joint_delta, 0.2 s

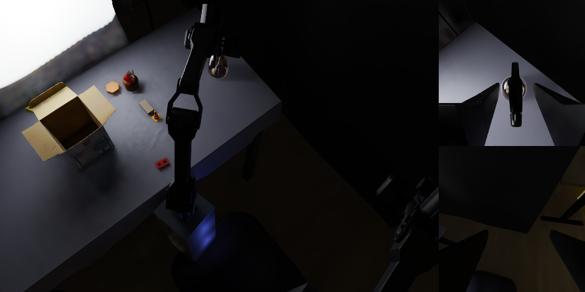R joints 0 69 74 -44 0 0, 350 -247 281, 78 1 -63, 1 -100 -1, 86. L joints 29 116 106 -42 2 2, 473 505 170, 56 27 -78, 44 -90 0, 48. Camera -172 -41 1123, 34 28 -90, 64 -77 0

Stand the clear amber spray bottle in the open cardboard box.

L499516498518496499502
